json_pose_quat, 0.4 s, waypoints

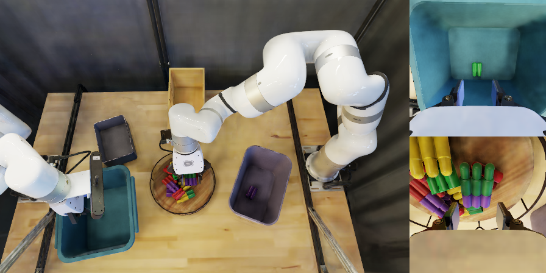R -54 -37 77, -41 -2 -91, 7 -100 0, 54. L -142 286 173, -1 0 -100, -98 -17 1, 44. Camera -320 -88 991, 43 0 -90, -4 -100 -1
{"right": {"position": [-0.054, -0.037, 0.077], "rotation": [0.005, 0.977, 0.034, -0.211], "gripper": 0.054}, "left": {"position": [-0.142, 0.286, 0.173], "rotation": [0.003, 0.766, -0.643, -0.003], "gripper": 0.044}}

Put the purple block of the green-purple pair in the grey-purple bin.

{"right": {"position": [-0.063, -0.039, 0.056], "rotation": [0.007, 0.977, 0.035, -0.212]}, "left": {"gripper": 0.045}}
